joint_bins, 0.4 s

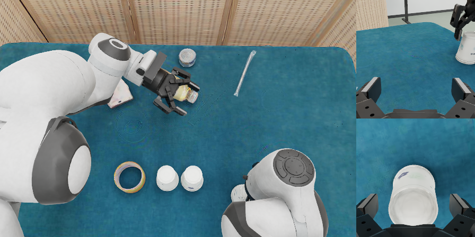R joints 16 -10 -7 -167 -4 158 68, 334 -194 79, 0 -1 -100, -98 19 0, 85. L joints -1 47 -2 -89 -63 92 93, 589 -7 130, -34 -88 -32, -93 36 0, 85. Camera 212 -7 860, 40 4 -92, 9 -100 -1

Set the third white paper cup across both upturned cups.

128 129 127 128 128 130 127 91 128 128 128 128 128 128 128 255
